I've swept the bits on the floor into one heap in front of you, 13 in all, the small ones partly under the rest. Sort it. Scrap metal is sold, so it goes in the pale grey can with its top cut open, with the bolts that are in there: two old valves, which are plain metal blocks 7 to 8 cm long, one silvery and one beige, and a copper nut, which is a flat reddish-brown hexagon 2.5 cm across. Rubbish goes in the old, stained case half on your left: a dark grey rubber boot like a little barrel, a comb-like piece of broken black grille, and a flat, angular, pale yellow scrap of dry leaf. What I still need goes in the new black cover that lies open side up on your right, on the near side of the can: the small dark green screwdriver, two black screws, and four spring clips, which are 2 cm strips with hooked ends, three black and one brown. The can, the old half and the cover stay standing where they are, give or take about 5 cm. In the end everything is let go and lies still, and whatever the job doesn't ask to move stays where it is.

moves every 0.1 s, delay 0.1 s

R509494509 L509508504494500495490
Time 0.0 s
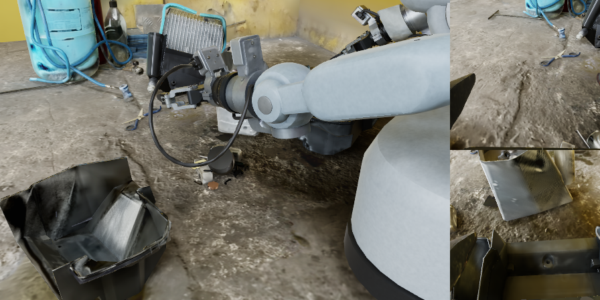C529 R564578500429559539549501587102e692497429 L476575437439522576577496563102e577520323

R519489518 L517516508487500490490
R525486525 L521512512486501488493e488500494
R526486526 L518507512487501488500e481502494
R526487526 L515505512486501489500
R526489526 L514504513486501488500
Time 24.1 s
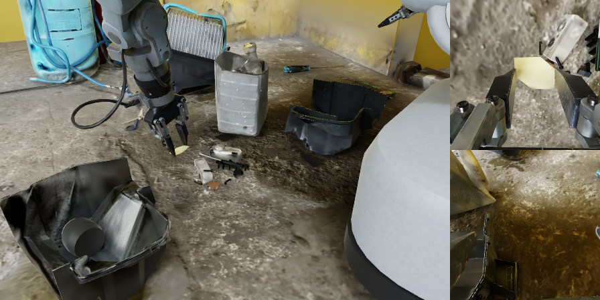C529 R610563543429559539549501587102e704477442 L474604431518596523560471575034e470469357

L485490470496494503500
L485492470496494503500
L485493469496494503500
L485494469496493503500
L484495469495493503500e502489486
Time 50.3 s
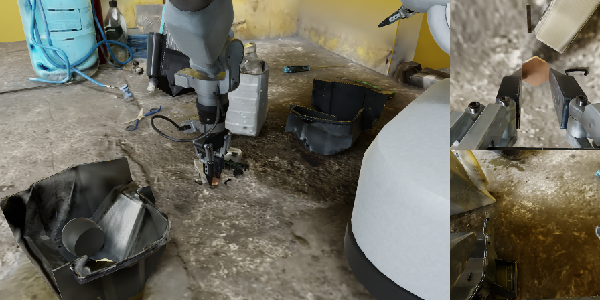C529 R610563543429559539549501587102e704477442 L494624436499600502562499578023e485502363

L515449542507499499490
L515453542508499498490
L515456544508498498490
L517457546509498499490e495493514
L519459549510498499490
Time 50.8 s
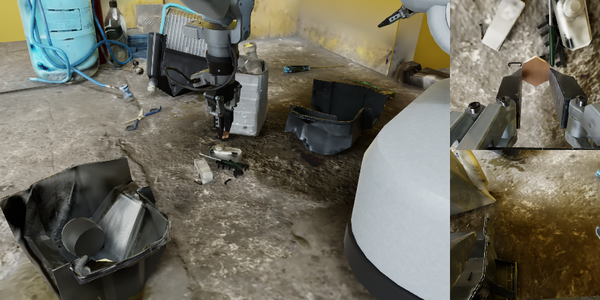C529 R610563543429559539549501587102e704477442 L501600455501599513559490580023e482498367

L519460549509498498490
L517466544508498498490
L514470541508498499490
L514476535507498499490
L514477534506499499490
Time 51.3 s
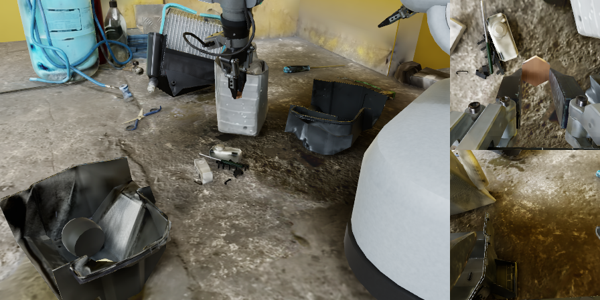C529 R610563543429559539549501587102e704477442 L509586474502597525556479580023e482498375

L513479534505499499490
L512479535505498499490e507506519
L512482535505498499490e508507520
L513484535505499499490
L513488534503499499490
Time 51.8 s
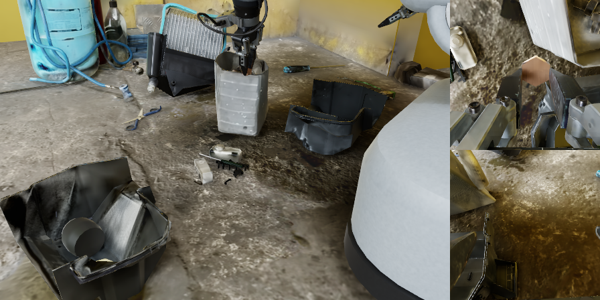C529 R610563543429559539549501587102e704477442 L516578489503595532554472579023e485499385

L511488536
L511492537
L511497537
L506499523
L503507517
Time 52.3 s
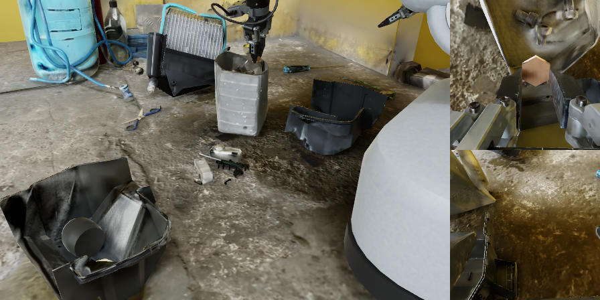C529 R610563543429559539549501587102e704477442 L522576504503594533554471579023e490500398

L503513516
L507514517
L505509510
L501509504e501498504
L501511502e500499502
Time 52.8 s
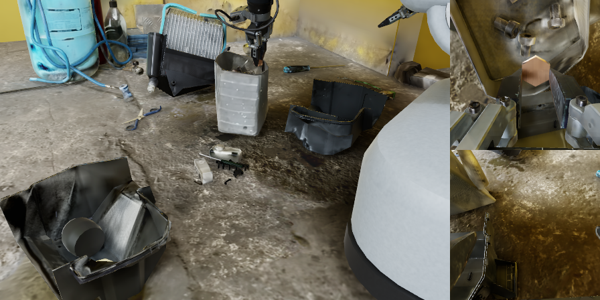C529 R610563543429559539549501587102e704477442 L523581509503594533553471579023e493501403

L501510503
L501507504
L502507503
L503508502
L503507502
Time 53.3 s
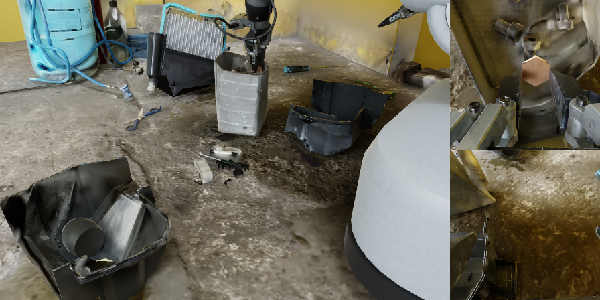C529 R610563543429559539549501587102e704477442 L523586510502594533553471580023e494501404

L503506502
L502504502
L503501501
L503500502
L503499502
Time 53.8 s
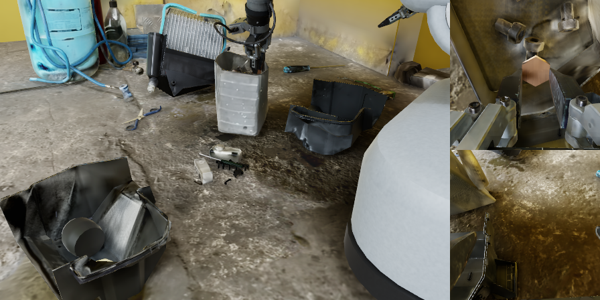C529 R610563543429559539549501587102e704477442 L523587510502594533553471580023e495502405

L503499502
L503499501
L503499501
L502499501
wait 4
L500500500501500500514
L500500500501500500514
L499501499500500500512
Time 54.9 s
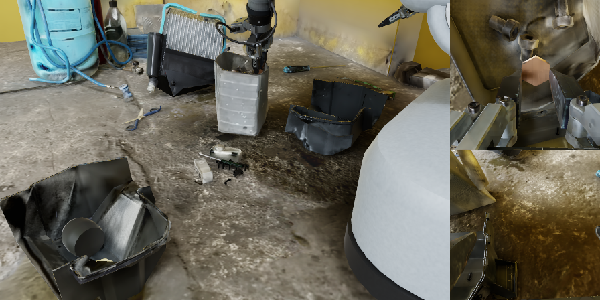C529 R610563543429559539549501587102e704477442 L524587511503594534554470579032e495502405

L498501500
hold
hold
hold
L499485498
L499471497
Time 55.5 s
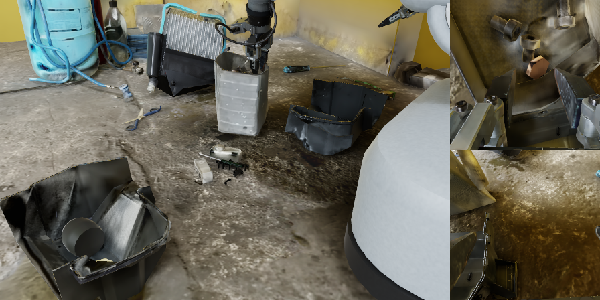C529 R610563543429559539549501587102e704477442 L524586509503594533553471579035e493501402

L492463485
L487466471
L482485465501502502500
L486498470501505503500
L488510471500508504500
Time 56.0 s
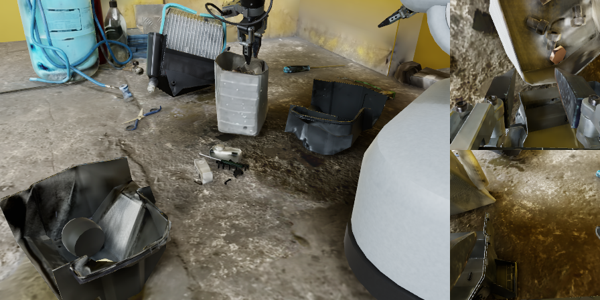C529 R610563543429559539549501587102e704477442 L516575498501594534556471578035e486498391

L487516470500508504500
L487519470500509505500
L487520471500510505500
L489522472500510505500e497501475
L487522472499510506500e497500477
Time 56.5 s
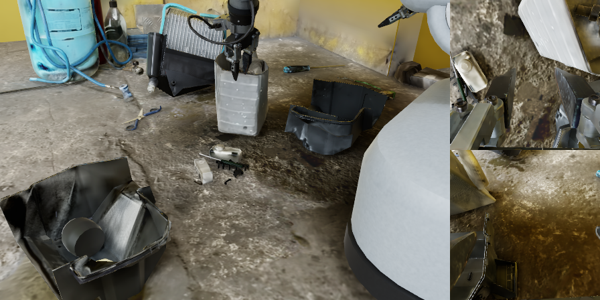C529 R610563543429559539549501587102e704477442 L509583485498594535569475568035e482496380

L489523471499510506500
L488523473500511506500
L488524472499511506500
L488524471499511506500
L489524472500510506500
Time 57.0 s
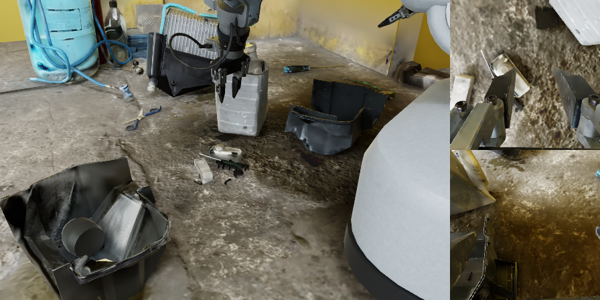C529 R610563543429559539549501587102e704477442 L500594472493593537584485552035e480494369

L488525471499510506500e494489487
L489524472499509505500e494488490
L484521473500508506500
L483520473499507505500
L487518476499506504500
